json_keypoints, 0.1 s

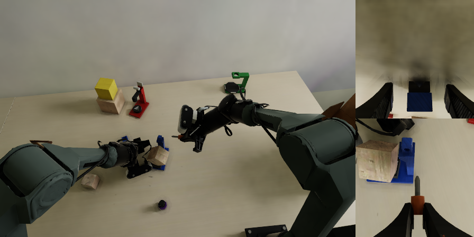R 354 -89 102, 12 56 -82, 98 -21 0, 14. L 370 124 17, 52 18 -84, -30 95 1, 55. Camera 4 -34 723, 57 -5 -82, -9 -100 0
{"right": {"points": [339.0, -157.2, 199.8, 336.8, -85.8, 101.8, 370.3, -93.0, 101.8]}, "left": {"points": [307.7, 102.5, 117.7, 358.2, 159.5, 17.6, 381.1, 87.8, 16.6]}}

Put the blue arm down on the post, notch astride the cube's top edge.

{"right": {"points": [338.9, -157.1, 199.6, 343.6, -87.2, 101.6, 363.2, -91.4, 101.6]}, "left": {"points": [312.3, 103.1, 120.1, 369.9, 139.9, 20.1, 380.5, 107.8, 20.0]}}
